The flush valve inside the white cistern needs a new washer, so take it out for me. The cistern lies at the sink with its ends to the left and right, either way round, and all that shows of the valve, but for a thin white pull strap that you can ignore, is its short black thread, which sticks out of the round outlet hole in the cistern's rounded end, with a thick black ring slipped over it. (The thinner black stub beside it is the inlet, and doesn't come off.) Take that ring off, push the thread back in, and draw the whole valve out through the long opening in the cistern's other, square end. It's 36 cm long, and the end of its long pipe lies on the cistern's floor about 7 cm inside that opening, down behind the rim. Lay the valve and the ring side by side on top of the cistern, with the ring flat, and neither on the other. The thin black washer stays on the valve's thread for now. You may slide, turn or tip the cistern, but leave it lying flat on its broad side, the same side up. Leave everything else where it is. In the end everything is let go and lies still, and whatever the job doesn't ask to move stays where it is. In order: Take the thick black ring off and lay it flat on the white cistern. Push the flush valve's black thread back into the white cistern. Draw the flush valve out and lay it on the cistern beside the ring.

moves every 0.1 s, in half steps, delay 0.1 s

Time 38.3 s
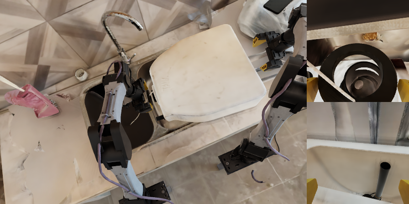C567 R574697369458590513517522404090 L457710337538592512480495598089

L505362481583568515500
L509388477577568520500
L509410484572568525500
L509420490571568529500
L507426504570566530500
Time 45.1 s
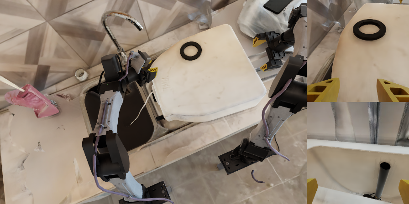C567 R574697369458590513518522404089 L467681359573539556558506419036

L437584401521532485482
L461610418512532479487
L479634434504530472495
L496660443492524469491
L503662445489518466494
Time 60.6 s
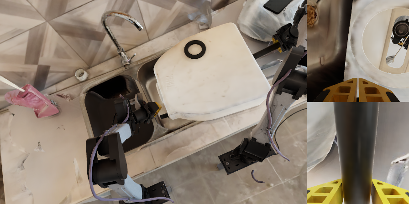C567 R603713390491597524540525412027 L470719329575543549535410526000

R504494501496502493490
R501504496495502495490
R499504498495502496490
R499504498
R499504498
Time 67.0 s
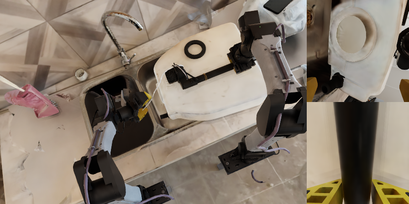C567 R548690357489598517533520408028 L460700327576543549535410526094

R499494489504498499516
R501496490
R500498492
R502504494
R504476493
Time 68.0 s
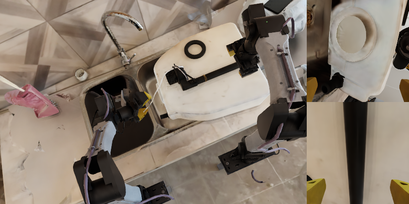C567 R548677352488598517534520408076 L460700327576543549535410526094

R507450512502500499511
R505480518
R506502514
R505504510
R505500510
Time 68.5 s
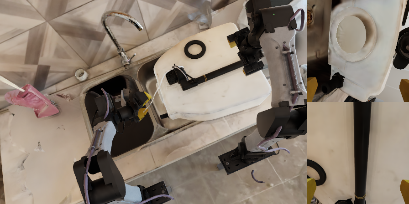C567 R548669352488597519534522408093 L460700327576543549535410526094

R506500508
R505500505
R506500502
R504500501
hold
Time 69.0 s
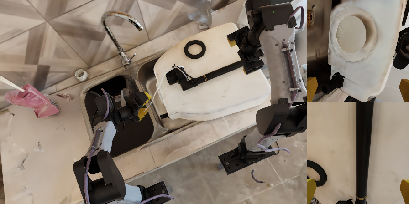C567 R548669353488598519534522409093 L460700327576543549535410526094

hold
hold
hold
hold
hold
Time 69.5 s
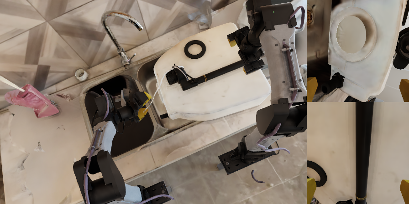C567 R548669353488598519534522409093 L460700327576543549535410526094

hold
hold
hold
hold
hold
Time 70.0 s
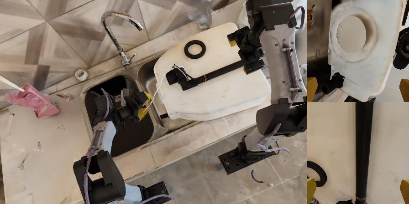C567 R548669353488598519534522409093 L460700327576543549535410526094

hold
hold
hold
hold
hold
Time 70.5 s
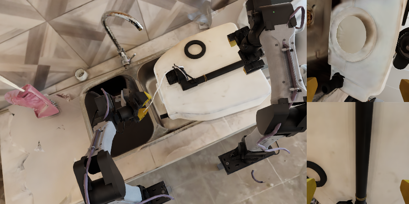C567 R548669353488598519534522409093 L460700327576543549535410526094

done
